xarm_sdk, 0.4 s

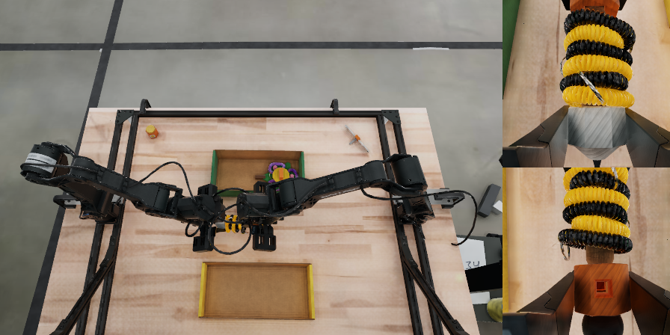R -43 7 86, 1 36 -93, 100 -2 0, 36. L -42 103 69, -1 -61 -79, -100 2 0, 36. Camera -301 6 1047, 41 1 -91, 0 -100 -1
right.set_servo_cartesian([-43.4, 7.4, 86.5, -180.0, -21.2, 88.8])
right.set_gripper_position(377)
left.set_servo_cartesian([-41.8, 103.4, 69.2, -179.8, -37.9, -91.0])
left.set_gripper_position(379)

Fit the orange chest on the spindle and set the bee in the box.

right.set_servo_cartesian([-43.5, 7.2, 86.6, -180.0, -21.3, 88.8])
right.set_gripper_position(0)
left.set_servo_cartesian([-41.9, 103.3, 69.4, -179.8, -37.9, -91.0])
left.set_gripper_position(546)
